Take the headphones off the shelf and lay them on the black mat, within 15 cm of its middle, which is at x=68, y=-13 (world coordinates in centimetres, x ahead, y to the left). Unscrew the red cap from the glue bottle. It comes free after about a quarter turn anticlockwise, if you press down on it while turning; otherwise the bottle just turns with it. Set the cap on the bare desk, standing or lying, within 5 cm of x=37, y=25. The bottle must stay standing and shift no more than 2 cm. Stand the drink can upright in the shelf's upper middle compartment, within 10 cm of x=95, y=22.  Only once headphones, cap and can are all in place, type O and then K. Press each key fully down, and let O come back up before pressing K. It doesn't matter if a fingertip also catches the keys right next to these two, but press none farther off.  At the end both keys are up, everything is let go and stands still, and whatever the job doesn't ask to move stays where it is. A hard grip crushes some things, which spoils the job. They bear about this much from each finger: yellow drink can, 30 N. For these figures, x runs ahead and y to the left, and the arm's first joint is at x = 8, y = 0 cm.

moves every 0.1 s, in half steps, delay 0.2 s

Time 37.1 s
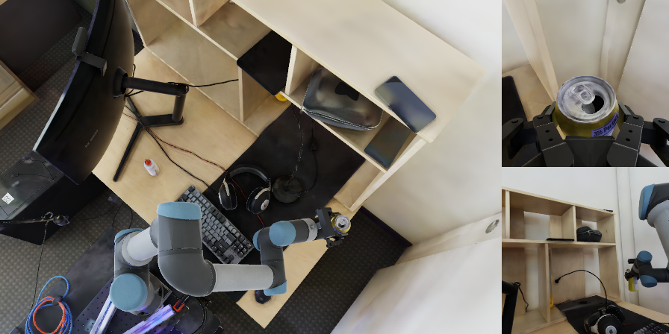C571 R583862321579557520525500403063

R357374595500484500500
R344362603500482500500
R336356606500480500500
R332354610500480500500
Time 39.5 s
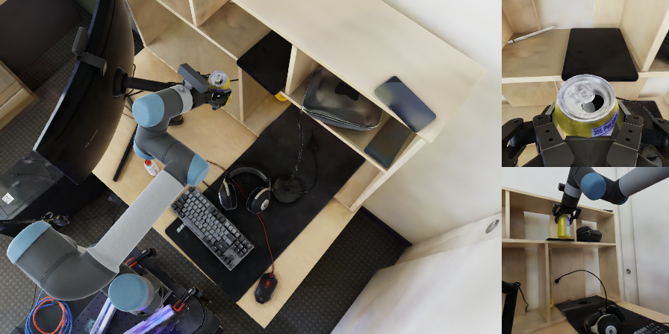C571 R479769412557557559572500431063

R494470673500488500500
R524490667500492500500
R546506660
R559516657
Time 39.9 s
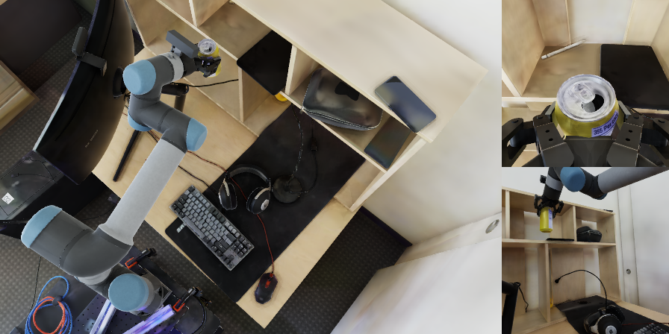C571 R473761433552557563577500436063

R567522652
R571526648
R571530644
R555536615
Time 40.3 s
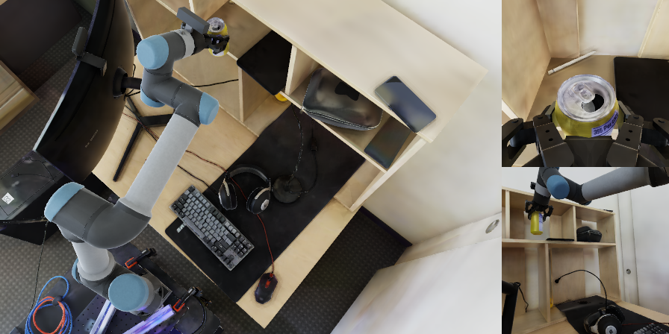C571 R479762452551557564578500437063

R539542586
R523540555
R512538533
R505528520
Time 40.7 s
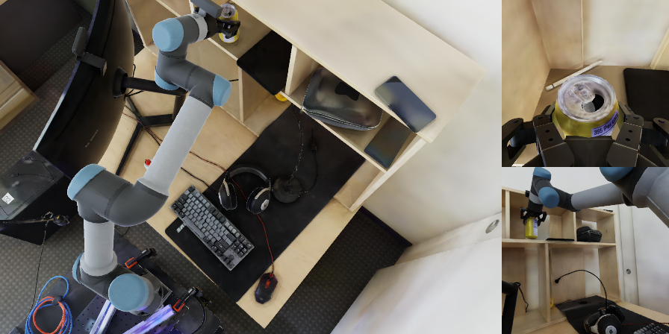C571 R487765465551557564578500437063

R501518514
R499514510500500500522
R498512508500500500522
R498510506500500500522
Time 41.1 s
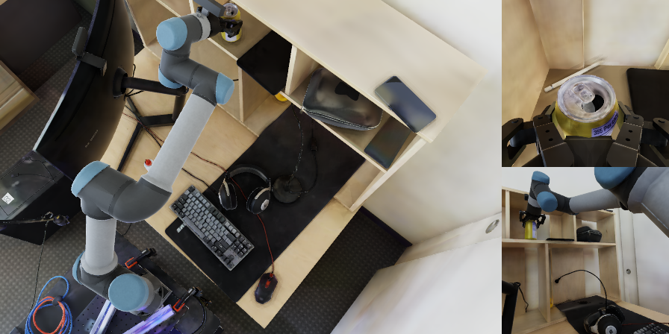C571 R488768468551557564578500437063

R496510506500500500522
R496510506498500500513
R498508506
R498506504
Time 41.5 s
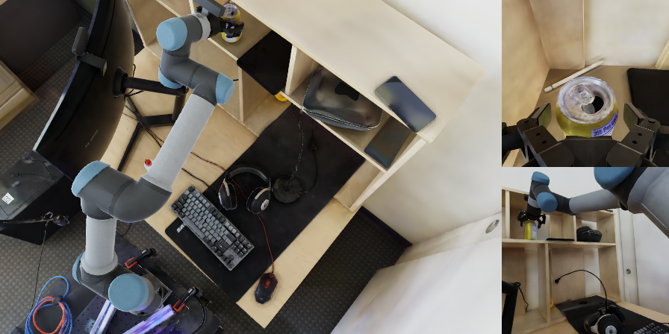C571 R488768468551557564578500437084

hold
hold
R500494498
R500494498
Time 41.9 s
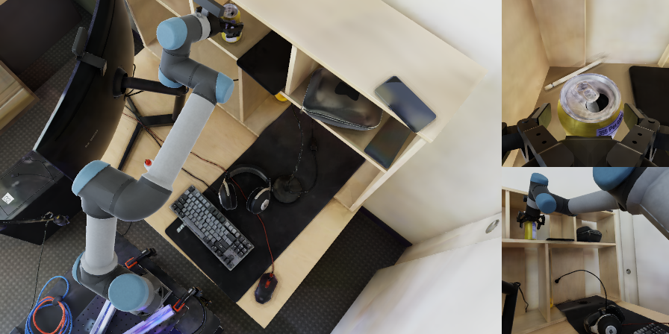C571 R488770469551558563578500437084

R500494498
R502496498
R502496498
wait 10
R485496485
R474496469
R444492431
R416492401
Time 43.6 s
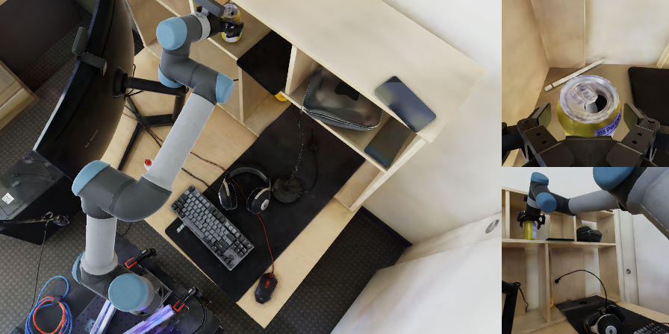C571 R488769468551558564578500437084

R390498372500504504500
R371504351500508506500
R361538348499524518462
R357570350498540528462
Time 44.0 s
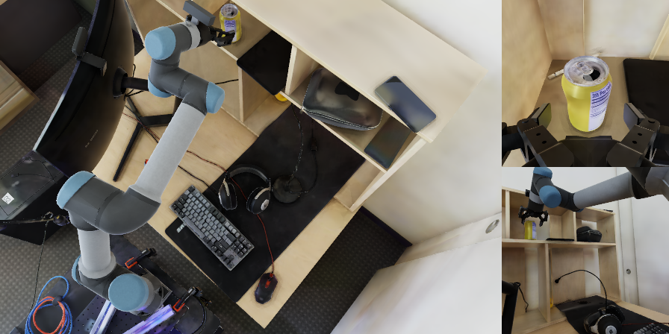C571 R480767458552558563578500437084

R362602364498554538462
R368626376497566546490
R375640385497572550471
R377646391497576552486
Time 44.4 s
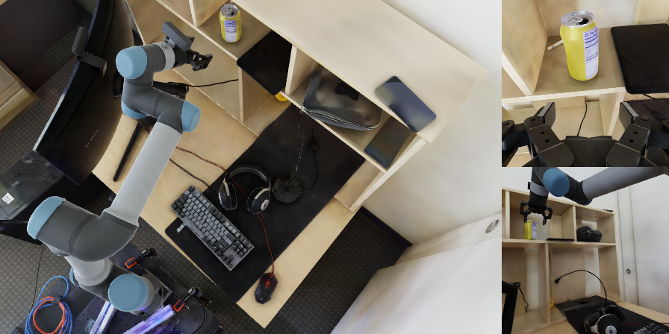C571 R463773440554563556567508426067

R379650393495576552500
R380650395495578552500
R380652395495578554500
R380652395495578554500
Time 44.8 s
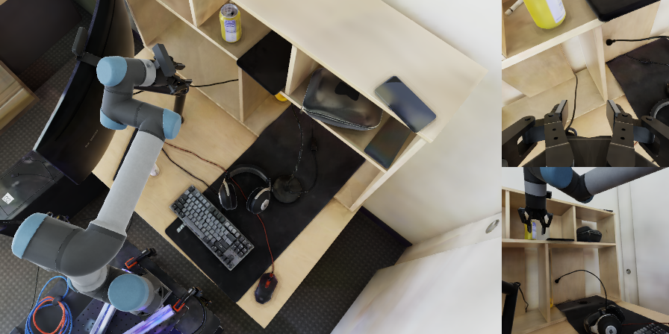C571 R449789427553575539539519410046

R380652395495578554500
R378650395495578554500
R378650395495578554500
R378650395495578554500
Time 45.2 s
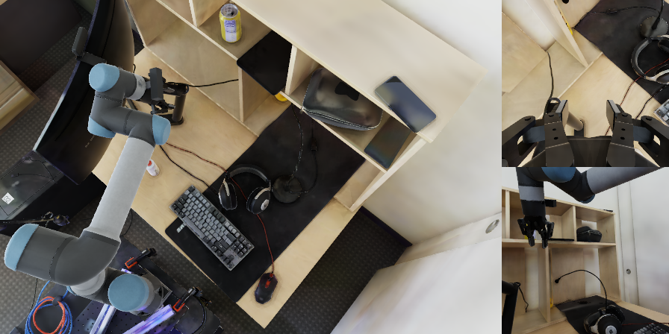C571 R435807415544587522503523403045

R378650397495578554500
R376650397493578555500
R380662399493576555500
R382674401495574552500
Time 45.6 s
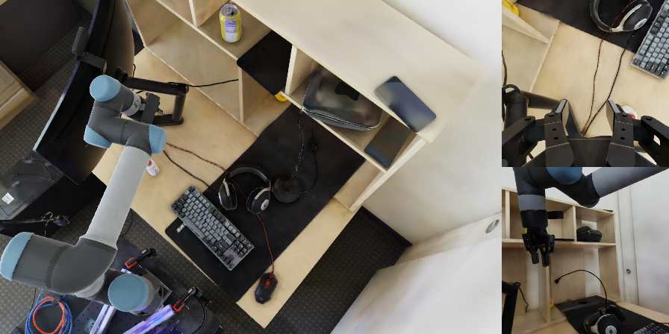C571 R421824403528596509467519408045

R401684418495562544500
R420690433496550534500
R445668453497534524500
R466642468497522514500
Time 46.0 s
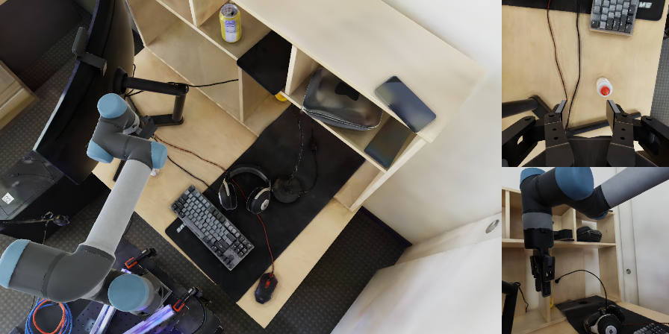C571 R408844392508600502438507422045

R481602479496512508500
R489568487496506504500
R494542492
R496526494
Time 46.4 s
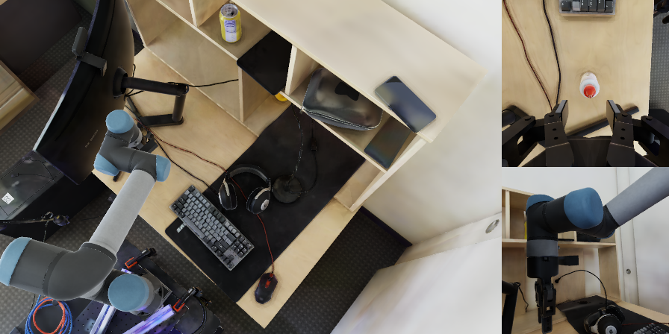C571 R403860387501600501429502429045

R498518496
R498512496
R498508498
hold
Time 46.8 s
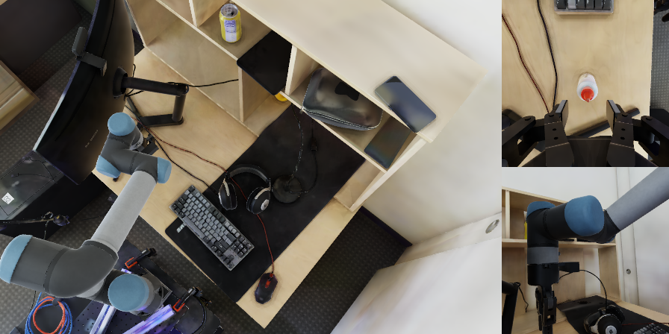C571 R402864387500600501429501430045

hold
hold
R500496500
R500496500
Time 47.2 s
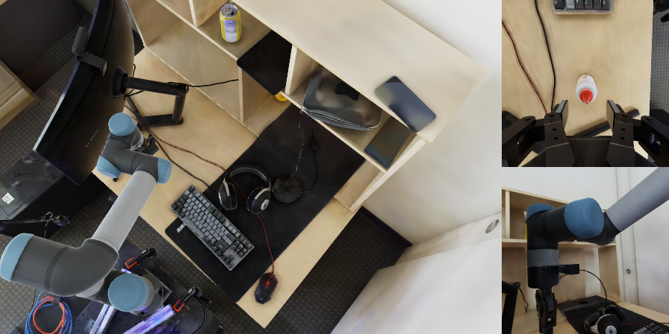C571 R402865387500600500429500430045

R500496500
R500496500
R500496500
R500496502
R500496502
R500496502
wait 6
R498516504
R496530508
R494554508
R494574508
R496588504
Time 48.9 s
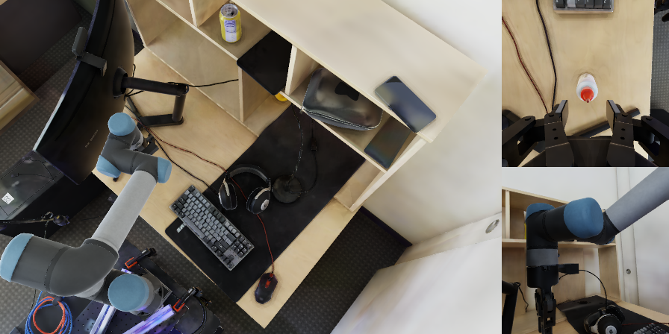C571 R402865387500600500429500430045

R496596500
R498586498
R498576496
R498556494
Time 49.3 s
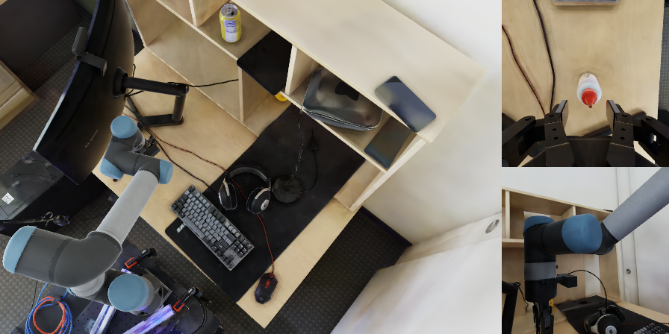C571 R402874389500600501429501430045

R498540494
R498526494498500500460
R500518494498500500460
R500514494498500500460
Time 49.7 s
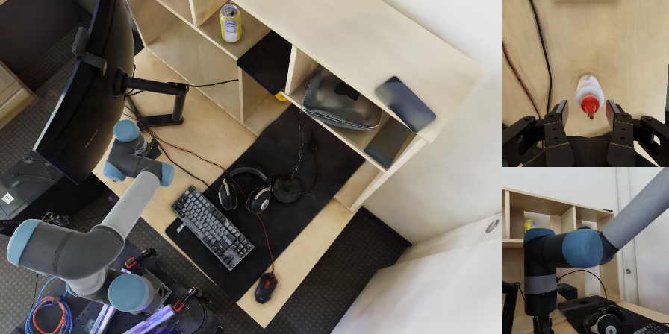C571 R401880389500600501429501430045

R500510496
R500506496500500500464
R500504498500500500478
R500506496500500502478
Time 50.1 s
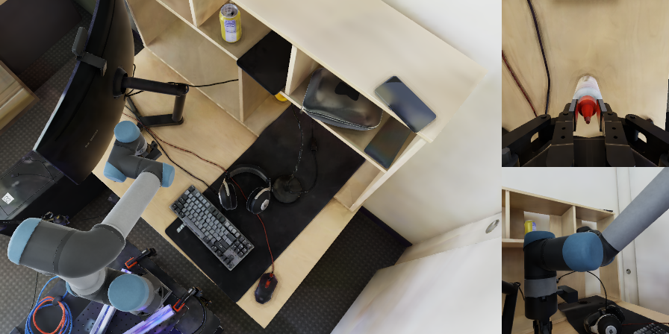C571 R401881388501600500429501430022

R498508494498500502478
R498508494
R500508492
R500508494
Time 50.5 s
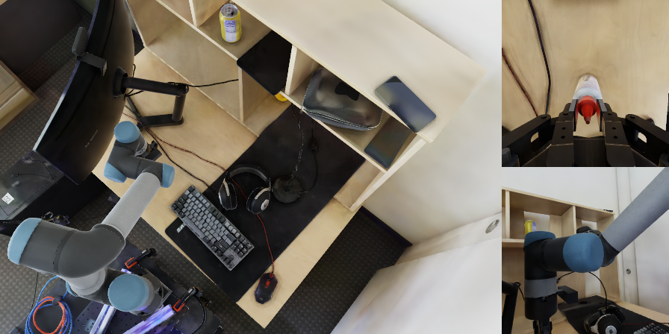C571 R401882389500600501429501430022

R500508494
R500506494
R500506494
R500506494
R500506494
R500506494498494500490
R500504494498486500490
R500504494498456500490
R500504494498428500490
R500504494498400500490
R500504494498380500490
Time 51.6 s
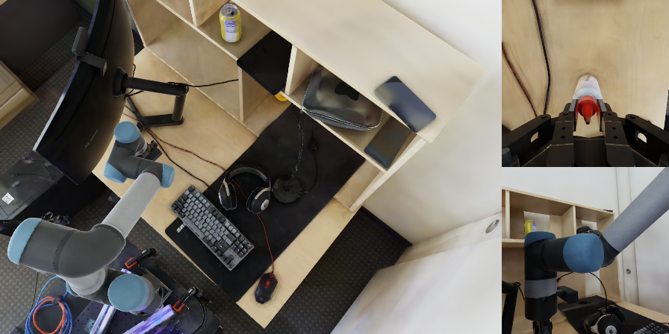C571 R401882389500600501434501425022

R500504492498370500490
R500504492498364500490
R500502492498366500490
R502502494496368500490
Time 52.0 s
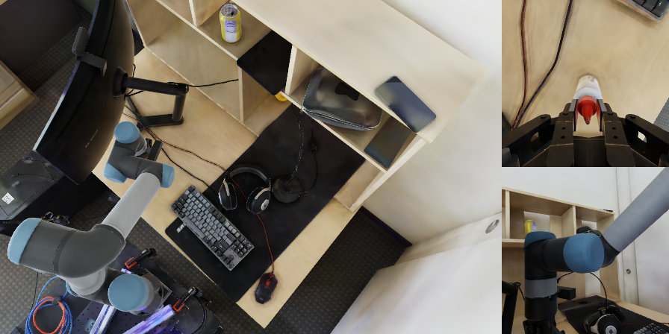C571 R401882389500600501475501403022

R502502494496378500490
R502500494498386500490
R502492496498416500490
R502484496498444500490
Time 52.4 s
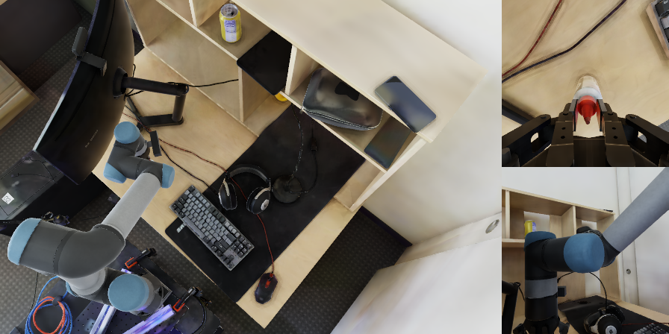C571 R401882388500600501529501404022

R502478498498468500490
R502470500498484500490
R504472502500494500490
R504476504
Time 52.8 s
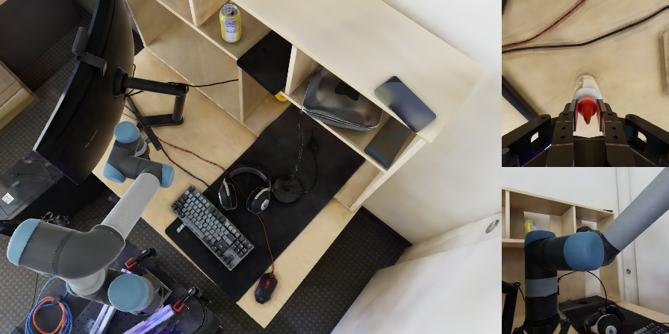C571 R401881388500600500555500416022

R504480504
R504484504
R504486504
R504488504
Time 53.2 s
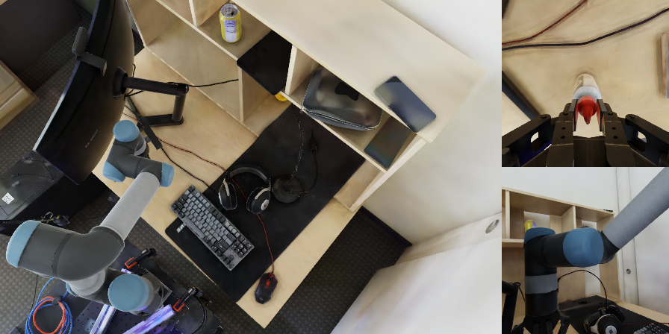C571 R401879387499600499557500417022

R502490504
R502494502
hold
hold
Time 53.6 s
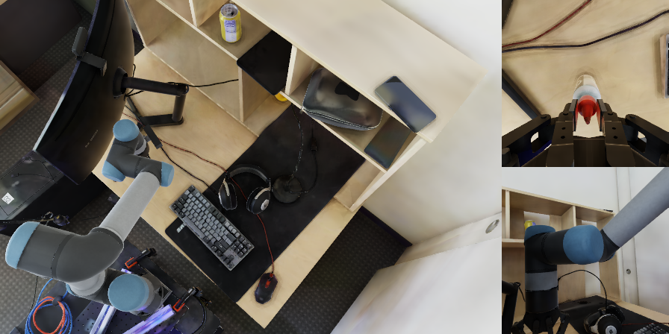C571 R401878388500600500556500417022

hold
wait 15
R500482498
R500462498
R493454456500488500490
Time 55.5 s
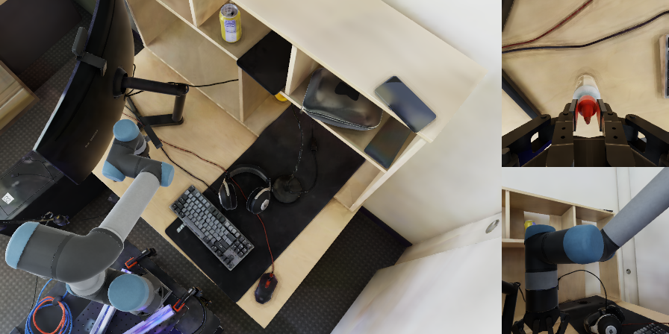C571 R401878388500600500556500417022

R489448419500478500490
R487486379502470500490
R483526349500466500490
R485588357502472500490
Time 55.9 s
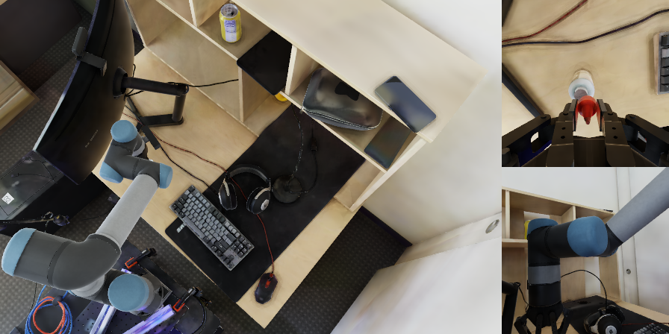C571 R400874384500600500560500420022

R486636375502480500490
R490662404502488500490
R492676428
R495652454
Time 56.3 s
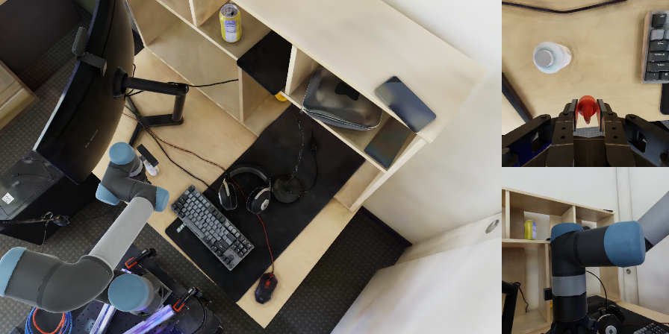C571 R398882367499600500569500427022

R498626472
R499590484
R502560492
R502536496
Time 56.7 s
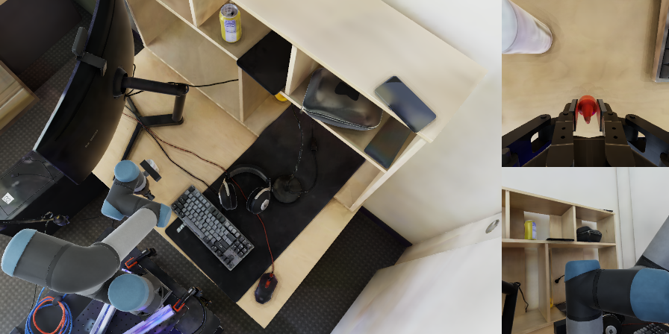C571 R398901360499600500570500429022

R502520498
R502510500500502500523
R502504500500502500523
R502500500500502500523
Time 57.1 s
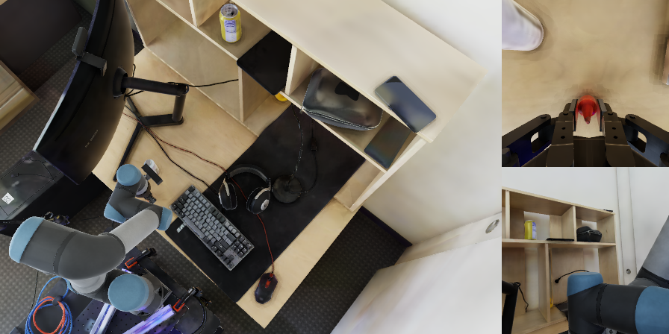C571 R398907359499600500570501429022

R502500500500500500523
R502498500500500500521
R500498502500500500505
hold
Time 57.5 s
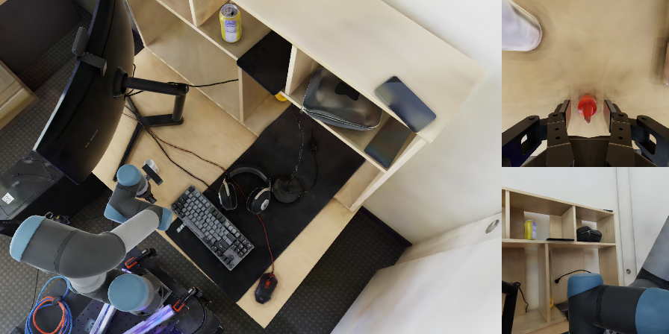C571 R398907359499600500570500429042

hold
R500480502
R500462502
R500418502
R502380502
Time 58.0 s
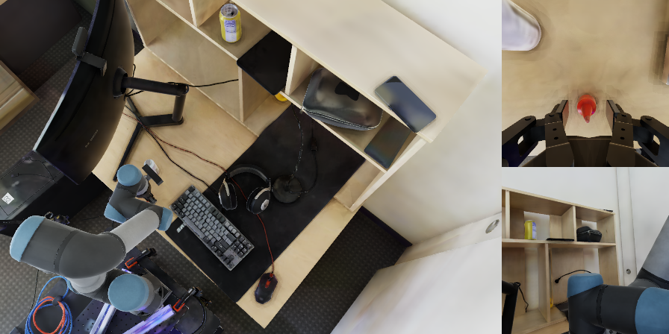C571 R398907359499600500570500428045

R533368486
R564368470
R607404450498500502460
R640438432494500506460
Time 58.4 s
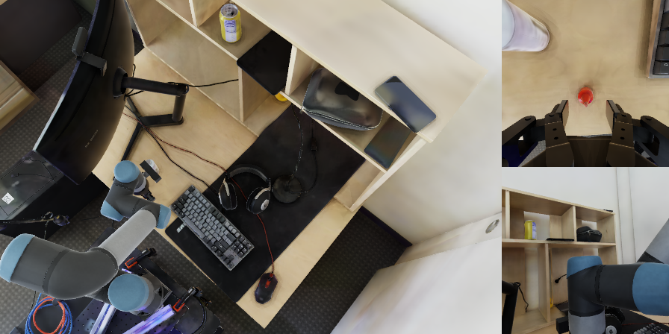C571 R399896359499600499570500429045

R664470420487500515460
R675488411479500521490
R681500407475500526465
R685504405474500528480
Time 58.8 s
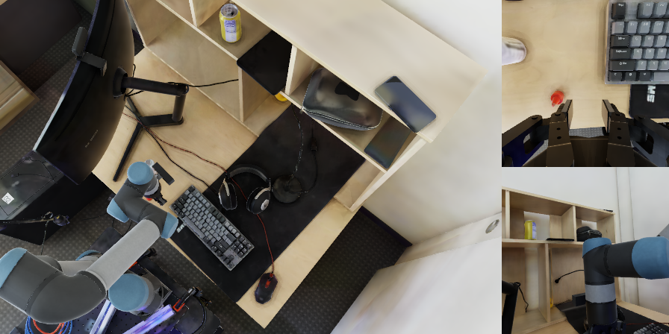C571 R414887351497600497570500428028

R687506405472500530494
R687508403472500532495
R681508405472500532500
R677508407472500530500
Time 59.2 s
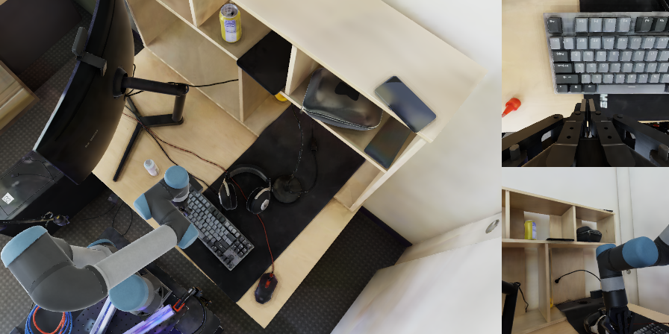C571 R436887340486598486570500428002

R648506423477500525500
R622506437481500519500
R584504457487500513499
R553502475492500508499
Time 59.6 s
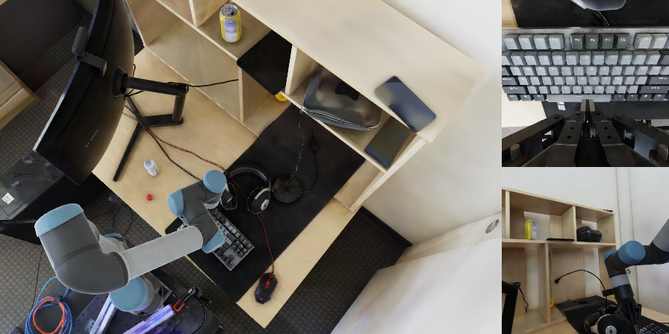C571 R456888330474593475570500428001

R529500486496500504499
R516500493
R508500498
R504500500
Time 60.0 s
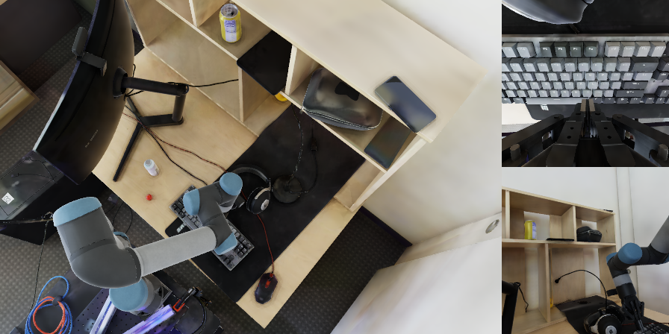C571 R464889326470591471570500428001

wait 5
R500516500
R500532500
R500550500
R498562500
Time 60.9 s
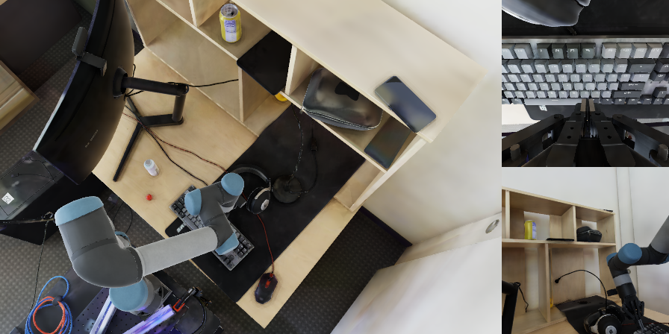C571 R465889326470591471570500428001

R498562498
R496558498
R496546498
R496534498
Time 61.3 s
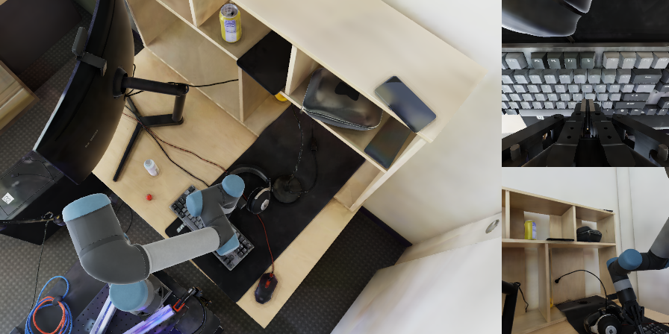C571 R465895326470591471570500428001

R496524498
R496516498
R496512498
R496510498
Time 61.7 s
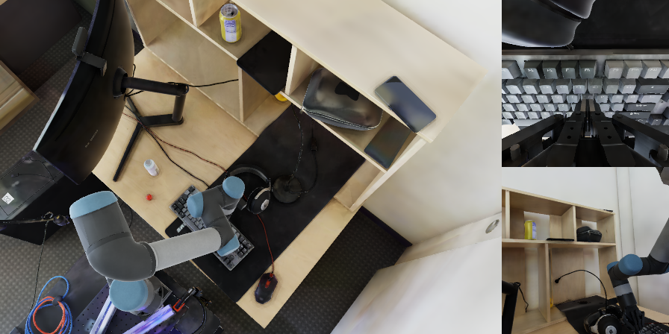C571 R466899326470591471570500428001

R496508498
R494506498
R494504498
R494504496
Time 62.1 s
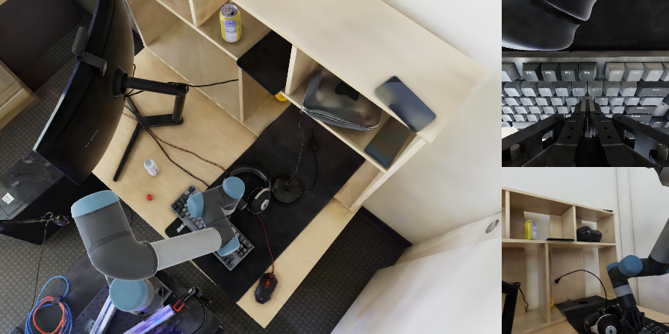C571 R466900326470591471570500428001

R496502498
R496502498
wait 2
R496490498
R496478498
R490472497
R484466497
R472476498
R460486496
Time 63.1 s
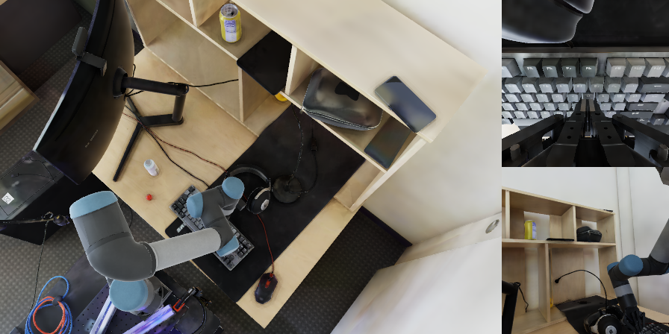C571 R465899325469591471570500428001

R464504498
R470520498
R482522499
R490520501
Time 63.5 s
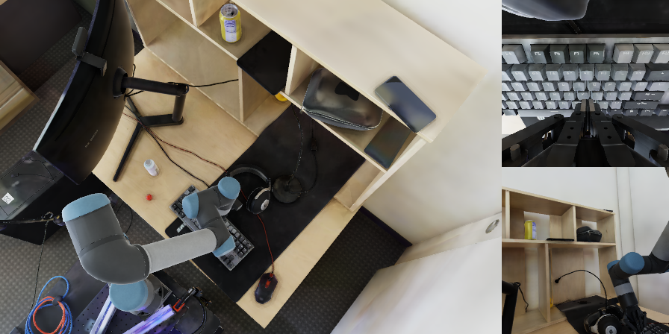C571 R461898325469590471570500428001

R496516502
R498510502
R498508502
R498504502
